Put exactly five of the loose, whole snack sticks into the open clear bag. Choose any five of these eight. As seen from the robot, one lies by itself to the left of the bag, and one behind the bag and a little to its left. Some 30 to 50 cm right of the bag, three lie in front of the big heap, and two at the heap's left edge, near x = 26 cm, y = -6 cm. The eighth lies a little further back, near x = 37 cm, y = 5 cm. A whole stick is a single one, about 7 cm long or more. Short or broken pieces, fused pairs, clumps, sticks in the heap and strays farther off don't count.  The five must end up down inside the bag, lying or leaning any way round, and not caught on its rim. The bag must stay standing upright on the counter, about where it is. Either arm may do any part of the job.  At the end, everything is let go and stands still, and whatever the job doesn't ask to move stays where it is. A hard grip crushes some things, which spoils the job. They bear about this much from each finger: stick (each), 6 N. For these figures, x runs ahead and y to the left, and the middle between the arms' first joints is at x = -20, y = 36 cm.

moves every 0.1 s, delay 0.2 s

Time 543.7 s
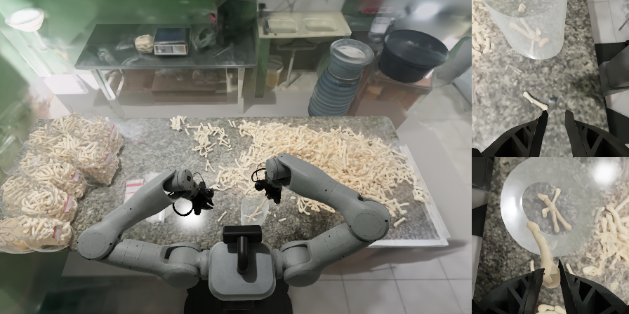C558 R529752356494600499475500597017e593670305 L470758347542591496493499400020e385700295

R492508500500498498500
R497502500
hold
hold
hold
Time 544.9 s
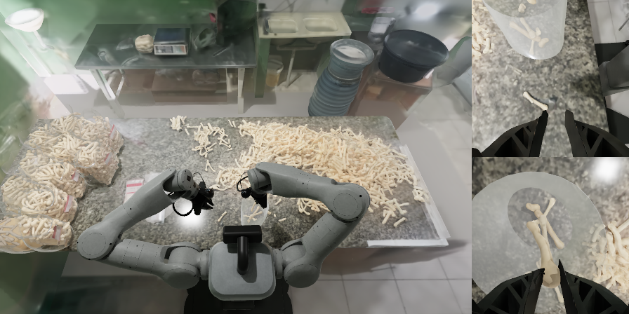C558 R520771357499600502468498595017e582671320 L470758347542591496493499400020e385700295

R499546491
R500533494
R501522495
R501510498499500499509
R501503499500500499509
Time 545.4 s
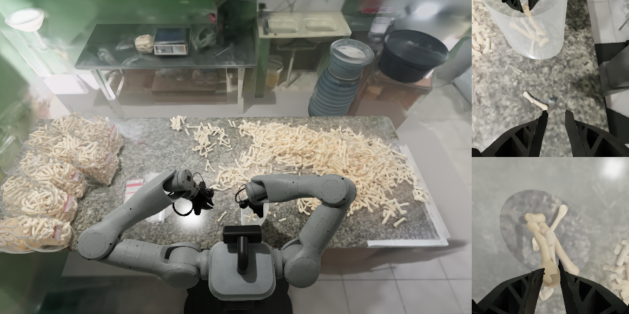C558 R518793354499600500468499595017e579680332 L470758347542591496493499400020e385700295

R501500500500500500506
hold
hold
hold
hold
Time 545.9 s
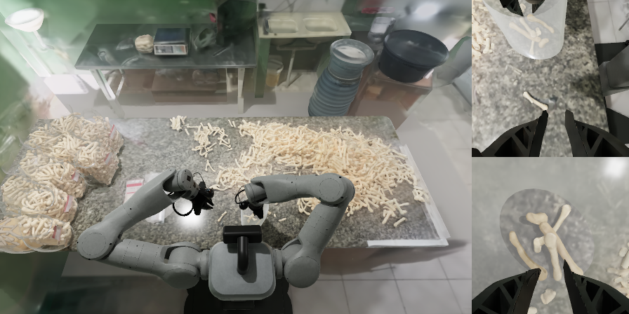C558 R519795354500600500468500595026e579681333 L470758347542591496493499400020e384700295

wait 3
R500489500 L499511499500497497507
R501478500 L498522498500494495507
R504462502501501502500 L498540494499489490500
R507450501500501503500 L497552494499485487500
R519444501500503505500 L499558491499482483500
